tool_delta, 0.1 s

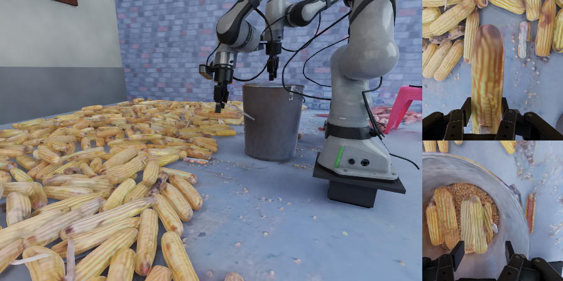R 317 45 1222, 8 99 12, 46 -14 88, 63. L 34 164 932, -12 97 -23, 30 26 92, 45. Camera 429, 0 30 95, 100 0 0

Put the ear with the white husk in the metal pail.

R498523488502500500499 L481513456499498505460
